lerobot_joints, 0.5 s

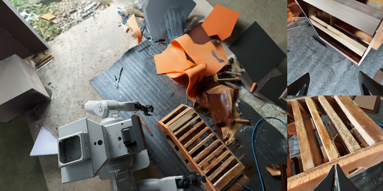R joints 12 -14 -14 119 -15 -50 3, 540 -387 594, 86 -7 -50, -8 -100 1, 2. L joints -37 24 0 -108 -1 15 18, 349 266 343, 70 -31 -64, -50 -86 -13, 70. Camera 151 -87 1896, 9 34 -94, 96 -27 0
{"right_j1.pos": 11.9, "right_j2.pos": -14.1, "right_j3.pos": -14.2, "right_j4.pos": 119.2, "right_j5.pos": -15.4, "right_j6.pos": -49.9, "right_j7.pos": 2.6, "right_grip.pos": 2, "left_j1.pos": -37.2, "left_j2.pos": 23.7, "left_j3.pos": -0.1, "left_j4.pos": -108.3, "left_j5.pos": -0.8, "left_j6.pos": 15.4, "left_j7.pos": 18.2, "left_grip.pos": 78}

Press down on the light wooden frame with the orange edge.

{"right_j1.pos": 6.5, "right_j2.pos": -18.6, "right_j3.pos": -13.8, "right_j4.pos": 111.5, "right_j5.pos": -19.4, "right_j6.pos": -51.2, "right_j7.pos": 1.3, "right_grip.pos": 0, "left_j1.pos": -35.2, "left_j2.pos": 27.9, "left_j3.pos": -4.5, "left_j4.pos": -100.4, "left_j5.pos": -4.2, "left_j6.pos": 11.7, "left_j7.pos": 22.8, "left_grip.pos": 68}
